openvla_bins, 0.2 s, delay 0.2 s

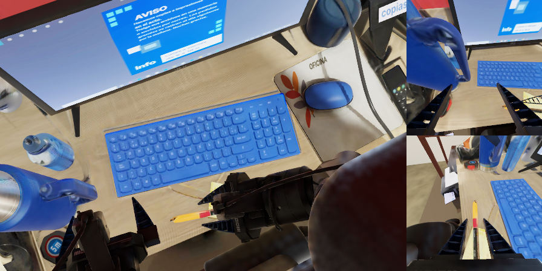R 7 151 854, -77 27 57, -19 -96 20, 37. L -167 134 747, -25 -64 73, 95 -30 7, 101. Camera 887, 0 -20 -98

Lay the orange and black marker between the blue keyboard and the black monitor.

128 128 128 128 128 128 91 128 128 128 128 128 128 255
